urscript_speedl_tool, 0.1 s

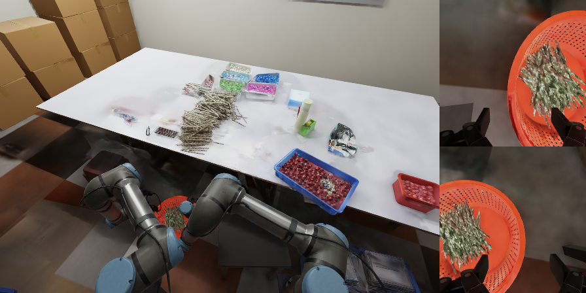R -170 1326 616, 7 95 30, 98 -1 -18, 88. L -504 1420 699, 26 96 11, 94 -23 -24, 88. Camera 1603, 0 72 70, 100 0 0

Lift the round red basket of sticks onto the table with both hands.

speedl(in_tool([-0.122, 0.011, 0.166, 0.07, 0.21, 0.18]), a=5) # right
rq_move(0) # right
speedl(in_tool([0.000, 0.000, 0.000, 0.00, 0.00, 0.00]), a=5) # left
rq_move(0) # left
